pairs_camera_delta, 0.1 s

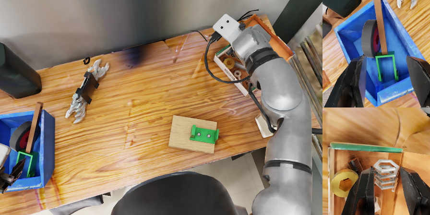R 216 -166 742, 10 -12 99, 69 -71 -16, 29. L -322 107 565, 3 -36 93, 90 41 13, 46. Camera 698, 0 -31 -95

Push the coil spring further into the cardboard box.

R: position x=+0 y=+3 z=+3 rotation rx=-0.5 ry=-0.2 rz=+0.1 grip=-5 | L: position x=+0 y=+0 z=+0 grip=-1
